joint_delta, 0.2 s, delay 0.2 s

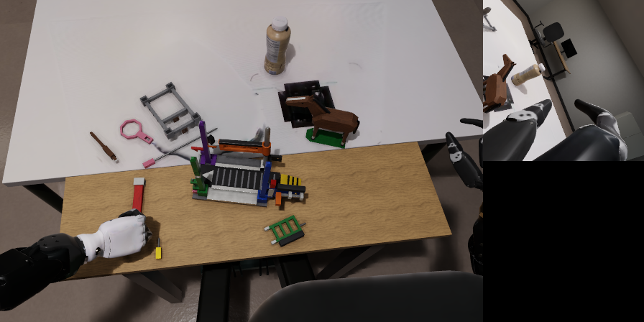R joints -6 -43 -8 -22 -9 4 -18, 428 -340 317, 85 53 -2, 25 -37 89, 26, tips -1 92 171, -1 139 178, -14 100 120, -32 100 120, -50 102 118. L joints -56 75 -93 -11 84 -5 19, 376 296 36, 54 10 -84, 1 -99 -11, 41, tips -1 94 166, -5 149 175, 7 102 116, 26 106 115, 44 111 111. Camera 117 64 872, 44 -3 -90, -8 -100 0

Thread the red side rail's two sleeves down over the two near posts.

R500500500500500500500504t500500500r500500500 L500493499518500500512498t500501500i500499500
